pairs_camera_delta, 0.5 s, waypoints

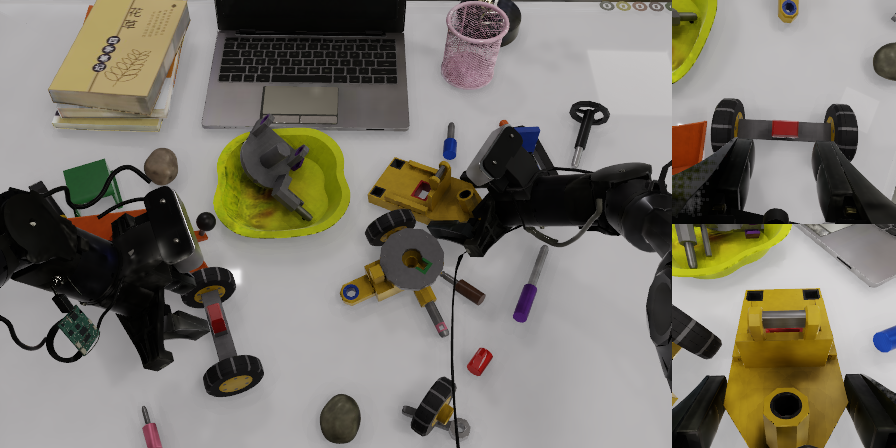R 152 -25 861, -68 0 73, 53 -69 49, 74. L -151 82 694, 47 34 81, 35 78 -52, 36. Camera 726, 0 -56 -83

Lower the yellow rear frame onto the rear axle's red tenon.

R: position x=-1 y=-15 z=-25 rotation rx=+0.0 ry=+0.3 rz=-0.5 grip=-41 | L: grip=+1
